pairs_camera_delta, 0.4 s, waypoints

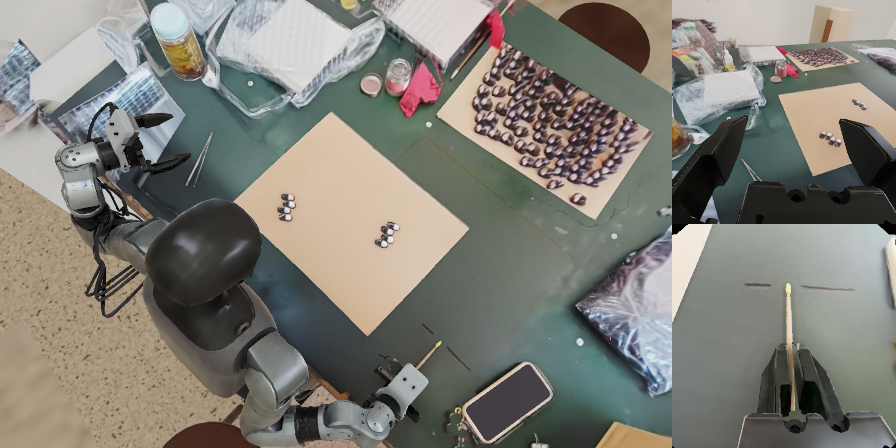R 153 292 1064, 55 -37 75, 72 66 -21, 3. L -287 -156 971, 87 -33 38, 45 84 -29, 82. Camera 1113, 0 -29 -96

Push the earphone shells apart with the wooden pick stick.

R: position x=+6 y=-20 z=-25 rotation rx=-5.2 ry=+2.6 rz=-12.8 grip=-3
